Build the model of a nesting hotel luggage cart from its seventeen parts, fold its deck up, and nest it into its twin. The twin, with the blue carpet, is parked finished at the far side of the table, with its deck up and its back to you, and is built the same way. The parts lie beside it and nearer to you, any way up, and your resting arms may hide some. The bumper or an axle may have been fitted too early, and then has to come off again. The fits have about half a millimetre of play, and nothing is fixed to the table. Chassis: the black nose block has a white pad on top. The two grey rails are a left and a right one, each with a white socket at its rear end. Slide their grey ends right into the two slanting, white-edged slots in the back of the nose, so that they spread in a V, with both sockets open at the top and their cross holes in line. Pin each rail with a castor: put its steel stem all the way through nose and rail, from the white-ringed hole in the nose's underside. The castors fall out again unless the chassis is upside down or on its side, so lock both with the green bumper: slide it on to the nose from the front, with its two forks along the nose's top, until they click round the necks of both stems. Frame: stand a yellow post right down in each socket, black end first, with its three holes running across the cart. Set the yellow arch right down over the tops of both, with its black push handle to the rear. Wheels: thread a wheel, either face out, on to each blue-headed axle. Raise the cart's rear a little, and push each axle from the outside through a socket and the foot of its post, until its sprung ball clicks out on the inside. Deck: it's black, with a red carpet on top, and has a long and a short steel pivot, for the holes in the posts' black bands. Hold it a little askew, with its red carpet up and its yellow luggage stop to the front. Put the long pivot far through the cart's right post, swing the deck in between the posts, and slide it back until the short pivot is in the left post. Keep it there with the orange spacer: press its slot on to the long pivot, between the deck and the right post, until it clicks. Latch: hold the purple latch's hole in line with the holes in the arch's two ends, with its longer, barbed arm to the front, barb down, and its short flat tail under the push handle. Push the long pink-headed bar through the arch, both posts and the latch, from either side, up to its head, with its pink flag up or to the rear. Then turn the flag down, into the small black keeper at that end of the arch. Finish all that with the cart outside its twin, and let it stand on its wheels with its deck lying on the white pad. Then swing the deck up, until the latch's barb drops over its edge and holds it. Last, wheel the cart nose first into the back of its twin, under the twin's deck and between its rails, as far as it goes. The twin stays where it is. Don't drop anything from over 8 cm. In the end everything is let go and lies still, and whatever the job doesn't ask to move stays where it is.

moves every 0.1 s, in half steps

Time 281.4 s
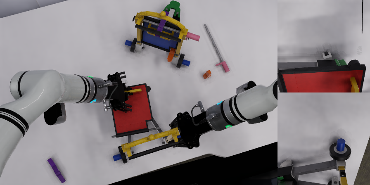C575 R521717276439577481530501405019e610640256 L496716305547586519482488598006e441623242

R494504498
R500500500500500500482
R500500500500500500482
R500500500500500500491
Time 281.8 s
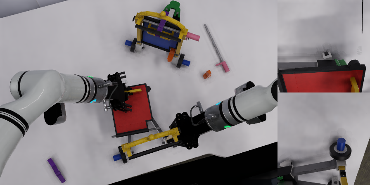C575 R520717275438576481530501405010e610640256 L496716305547586519482488598006e440623242

R500500500500500500491
R500500500500500500491
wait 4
L505508491
L507514481
L510522472
L510524470502502501494
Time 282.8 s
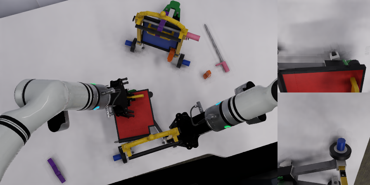C575 R520717275438576481530501405010e610640256 L498719301547586520481488598006e439625240

L509520474
L507514481
L502506492
hold
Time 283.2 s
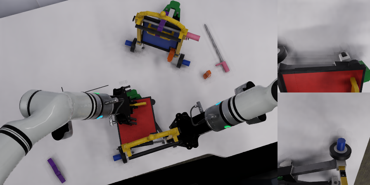C575 R520717275438576481530501405010e610640256 L499722297547586520482488598006e438626238

hold
hold
L502500501501498502494
L506500502
L508500502
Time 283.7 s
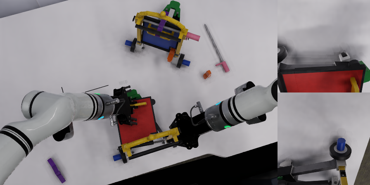C575 R520717275438576481530501405010e610640256 L500722297546586520481487597006e438626238

L508500502
L506500502
L504500501
L506500502
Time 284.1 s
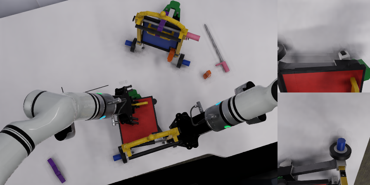C575 R520717275438576481530501405010e610640256 L500722297546586520482487597006e438626239

L506500502
L508500502
L506500502
L506500502
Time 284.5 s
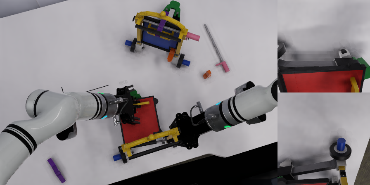C575 R520717275438576481530501405010e610640256 L501722298546586520482487597006e439626239

L506500502
L508500502
L506500502
L506500502
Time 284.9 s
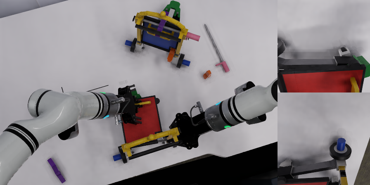C575 R520717275438576481530501405010e610640256 L502722298546586520482487597006e439626240

hold
hold
hold
hold
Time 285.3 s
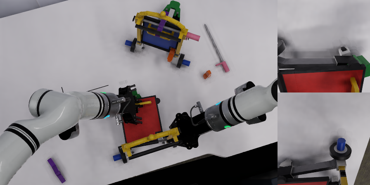C575 R520717275438576481530501405010e610640256 L503722298546586521481487597006e440626240

L506500502500498500494
L510500501
L514500502500498500494
L514500502
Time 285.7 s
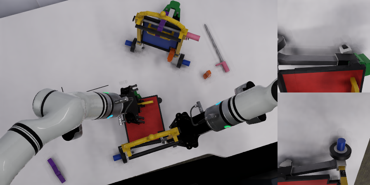C575 R520717276438576481530501405010e610640256 L504722298546586521480487597006e441626240

L514500502
L514500502
L512500501500498500494
L512500501
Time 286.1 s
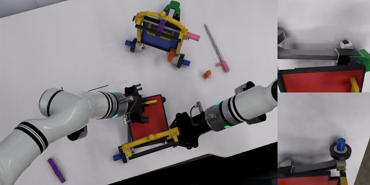C575 R520717275438576481530501405010e610640256 L507722298545586521479487597006e442626241

L508500500
hold
hold
hold
L497500497500496500494
